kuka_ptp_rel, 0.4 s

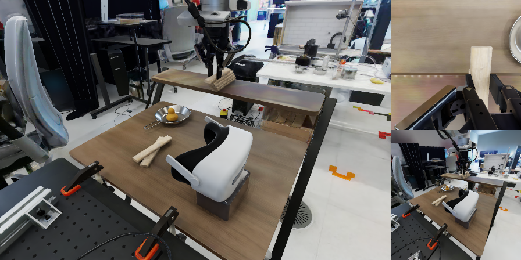R joints 1 44 2 -74 -1 118 -1, 738 27 193, -2 0 -100, -7 100 1, 23. Camera 196 -318 404, 65 52 -55, 60 -80 -4

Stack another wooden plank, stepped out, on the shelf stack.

PTP_REL {A1 -0.04, A2 -0.04, A3 0.14, A4 -0.02, A5 -0.17, A6 0.09, A7 0.17}
GRIP(0.3)
